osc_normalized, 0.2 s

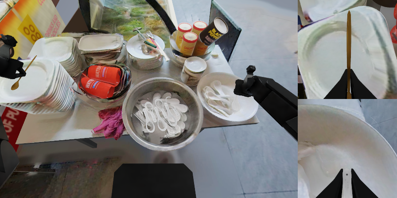R 602 -432 55, 40 -10 -91, -26 -97 0, 14. L 570 531 238, 40 11 -91, -17 -97 -19, 4. Base. Camera 220 28 638, 50 0 -87, 0 -100 -1

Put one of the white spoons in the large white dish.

[-0.002, -0.004, -0.005, 0.000, 0.000, 0.000, 1.00, -0.009, 0.032, -0.043, 0.004, 0.074, 0.009, 1.00, 0.000, 0.000, 0.000]
